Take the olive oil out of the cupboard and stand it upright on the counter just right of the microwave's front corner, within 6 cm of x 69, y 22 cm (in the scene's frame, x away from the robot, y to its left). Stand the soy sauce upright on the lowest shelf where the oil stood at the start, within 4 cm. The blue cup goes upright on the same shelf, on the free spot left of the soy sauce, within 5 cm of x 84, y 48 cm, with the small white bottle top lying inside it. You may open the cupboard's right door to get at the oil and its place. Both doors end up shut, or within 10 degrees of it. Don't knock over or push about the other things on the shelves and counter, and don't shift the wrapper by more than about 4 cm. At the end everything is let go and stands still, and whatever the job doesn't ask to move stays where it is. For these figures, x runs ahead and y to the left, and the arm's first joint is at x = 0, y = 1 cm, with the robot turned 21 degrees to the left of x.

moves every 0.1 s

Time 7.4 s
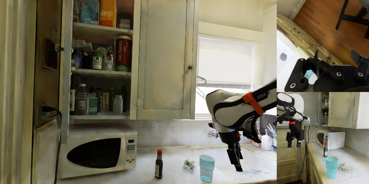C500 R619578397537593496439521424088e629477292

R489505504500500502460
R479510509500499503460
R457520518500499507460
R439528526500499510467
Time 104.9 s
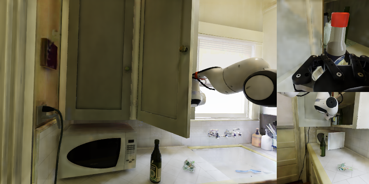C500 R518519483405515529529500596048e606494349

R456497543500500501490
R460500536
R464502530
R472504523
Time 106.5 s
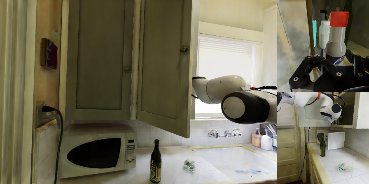C500 R504524494405514528529500596065e598508362

hold
hold
hold
hold
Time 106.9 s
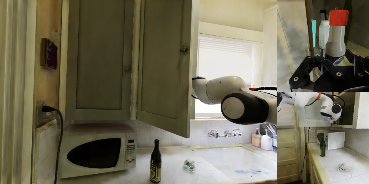C500 R503524494405514529529500596064e598508362

hold
hold
hold
R509499495
R518497492
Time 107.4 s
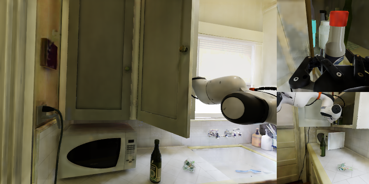C500 R504524495405513529529500596064e599508362

R526497488
R532496482
R538496470499498497500
R543495459498497495500
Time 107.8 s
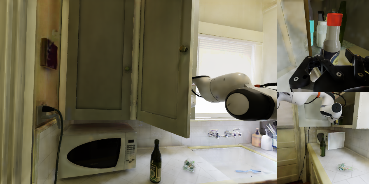C500 R512523494406513531531498595064e602504359

R553495444499496491500
R561497431499495488500
R564500417499494484500
R564503407499494482500
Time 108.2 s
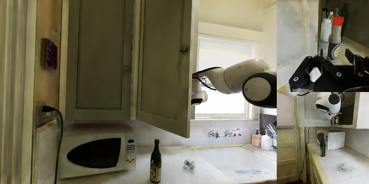C500 R527520483407522529529493596064e609492347

R559505399500494481500
R555507394500495481500
R552509391501495480500
R551510390501495480500
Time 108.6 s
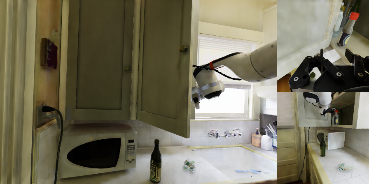C500 R542519460412539527523485596064e616480325

R550511391502495480460
R549511393502496481460
R548512395502497481460
R546512396501498481460
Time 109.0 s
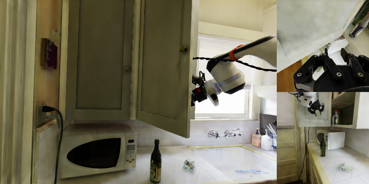C500 R554519435420554527515474596038e622477299

R542512400501499480460
R537512403501499480468
R531513408502500479477
R528515412502501479486
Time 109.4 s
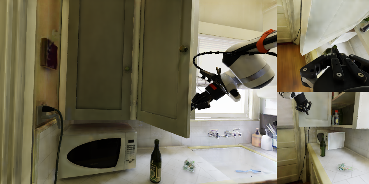C500 R563520411431566528506466594003e626482275

R522517414504502476495
R517519416505503473500
R507521425507504471500
R499522435508505471500
